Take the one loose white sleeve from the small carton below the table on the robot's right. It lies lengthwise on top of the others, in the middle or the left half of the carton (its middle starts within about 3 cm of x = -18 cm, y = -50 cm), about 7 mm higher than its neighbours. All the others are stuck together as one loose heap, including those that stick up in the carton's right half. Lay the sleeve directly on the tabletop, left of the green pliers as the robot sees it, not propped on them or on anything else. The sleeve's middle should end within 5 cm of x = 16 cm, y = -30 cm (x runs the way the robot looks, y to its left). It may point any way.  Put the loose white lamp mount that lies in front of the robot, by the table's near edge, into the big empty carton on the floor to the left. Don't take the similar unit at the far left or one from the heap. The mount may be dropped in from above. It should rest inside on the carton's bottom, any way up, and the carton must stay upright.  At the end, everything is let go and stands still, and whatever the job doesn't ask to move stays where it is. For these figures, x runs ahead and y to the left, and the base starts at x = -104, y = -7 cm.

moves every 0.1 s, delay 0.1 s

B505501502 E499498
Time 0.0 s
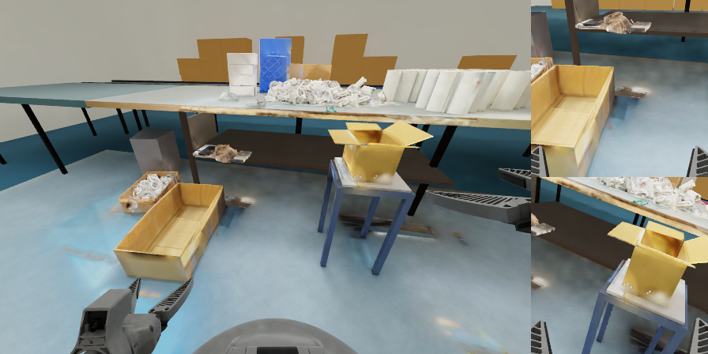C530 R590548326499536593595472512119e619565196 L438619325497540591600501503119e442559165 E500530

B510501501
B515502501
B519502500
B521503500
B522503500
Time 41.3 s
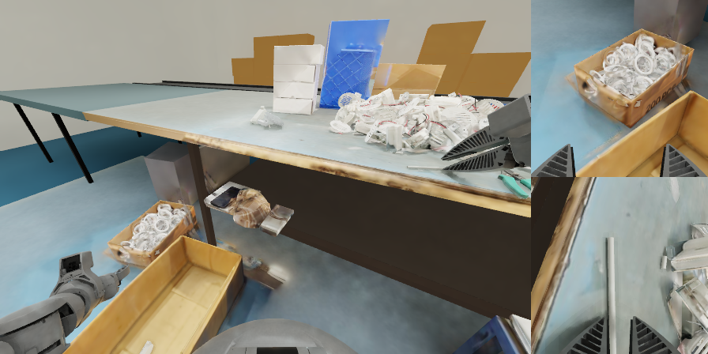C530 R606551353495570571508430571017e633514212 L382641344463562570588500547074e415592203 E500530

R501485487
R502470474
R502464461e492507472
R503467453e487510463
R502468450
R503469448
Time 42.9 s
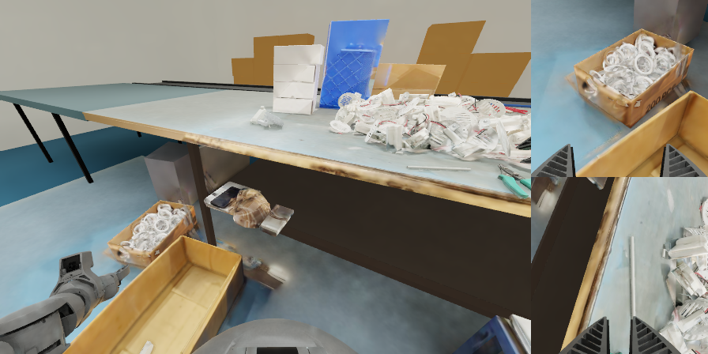C530 R608533325495570571508430571018e624517193 L382641344463562570588500547074e415592203 E500530

hold
hold
hold
hold
hold
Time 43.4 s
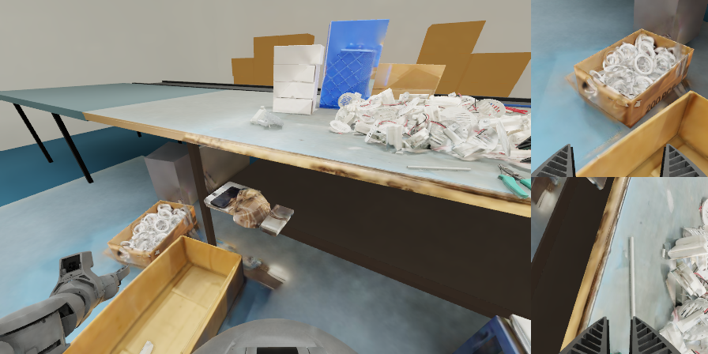C530 R608533325495570571508430571018e624516193 L382641344463562570588500547074e415592203 E500530

hold
hold
hold
hold
hold
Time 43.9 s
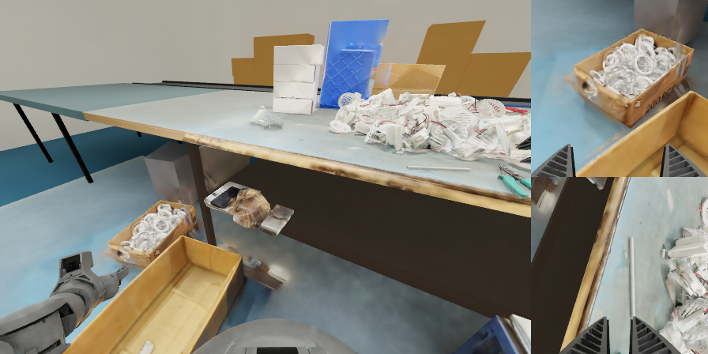C530 R608533325495570571508430571018e624516193 L382641344463562570588500547074e415592203 E500530

done
